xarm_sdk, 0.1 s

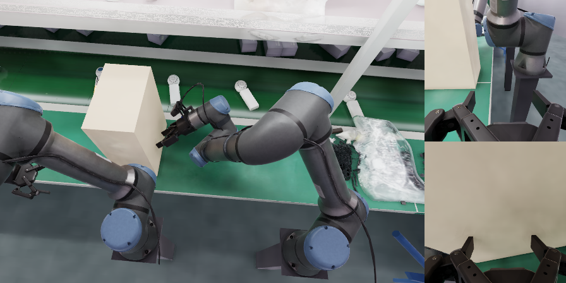R 375 279 91, -30 81 -51, 86 0 -50, 88. L 155 607 148, 0 -94 -34, -100 0 0, 88. Camera -91 40 1015, 46 2 -89, 8 -100 2
right.set_servo_cartesian([375.4, 279.5, 90.7, -135.2, -44.3, 55.2])
right.set_gripper_position(850)
left.set_servo_cartesian([154.8, 606.5, 148.3, -179.7, -70.2, -90.1])
left.set_gripper_position(850)

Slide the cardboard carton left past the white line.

right.set_servo_cartesian([374.6, 296.6, 93.0, -135.3, -44.3, 55.4])
